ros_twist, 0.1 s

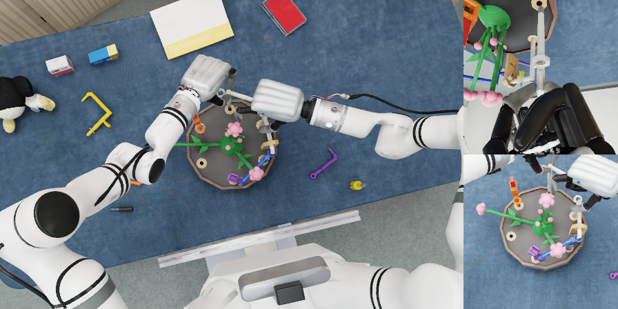R 363 -42 208, -38 59 -71, 56 76 33, 46, tips -23 95 123, -38 135 140, -30 83 79, -44 83 63, -60 81 54. L 449 -8 205, -36 -60 -71, 86 -52 0, 10, tips 15 101 114, 42 113 137, 32 81 77, 43 81 61, 56 86 48. Camera 225 42 1008, 10 -2 -99, -24 -97 0

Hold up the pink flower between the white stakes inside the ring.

right_twist: {linear: {x: 0.000, y: 0.000, z: 0.000}, angular: {x: 0.00, y: 0.00, z: 0.00}}
right_gripper: {position: 0.053}
right_thumb: {thumb_x: 0.000, thumb_y: 0.000, thumb_z: 0.000}
right_index: {index_x: 0.000, index_y: 0.000, index_z: 0.000}
right_middle: {middle_x: 0.000, middle_y: 0.000, middle_z: 0.000}
right_ring: {ring_x: 0.000, ring_y: 0.000, ring_z: 0.000}
right_little: {little_x: 0.000, little_y: 0.000, little_z: 0.000}
left_twist: {linear: {x: 0.004, y: 0.006, z: -0.001}, angular: {x: 0.00, y: 0.00, z: 0.00}}
left_gripper: {position: 0.000}
left_thumb: {thumb_x: 0.000, thumb_y: 0.000, thumb_z: 0.000}
left_index: {index_x: 0.000, index_y: 0.000, index_z: 0.000}
left_middle: {middle_x: 0.000, middle_y: 0.000, middle_z: 0.000}
left_ring: {ring_x: 0.000, ring_y: 0.000, ring_z: 0.000}
left_little: {little_x: 0.000, little_y: 0.000, little_z: 0.000}
